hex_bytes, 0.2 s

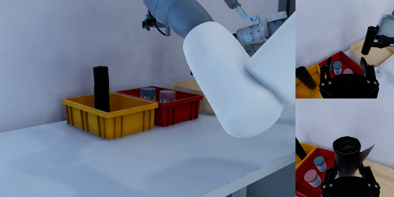R 171 75 1198, -85 27 46, 48 1 88, 50. L 41 4 1002, -2 23 97, 100 0 2, 72. Camera 290, 0 20 98, 100 0 0

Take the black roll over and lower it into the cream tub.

7A594478374D7F782BDF8800800800800800800000
